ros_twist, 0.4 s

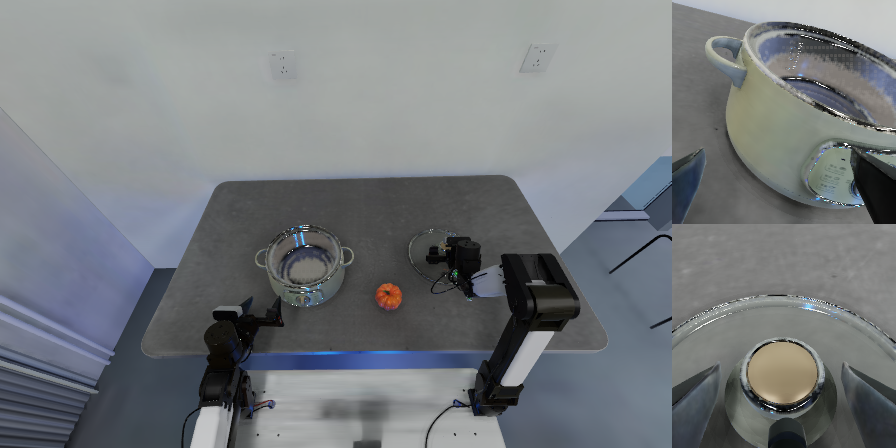R 446 -313 47, 86 -2 -51, -3 -100 0, 74. L 230 261 121, 93 -24 -29, -16 -94 29, 87. Camera -124 41 838, 66 2 -75, -1 -100 -3

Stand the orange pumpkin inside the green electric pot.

right_twist: {linear: {x: -0.076, y: 0.011, z: 0.084}, angular: {x: 0.00, y: 0.02, z: 0.04}}
right_gripper: {position: 0.084}
left_twist: {linear: {x: 0.000, y: 0.000, z: 0.000}, angular: {x: 0.00, y: 0.00, z: 0.00}}
left_gripper: {position: 0.087}
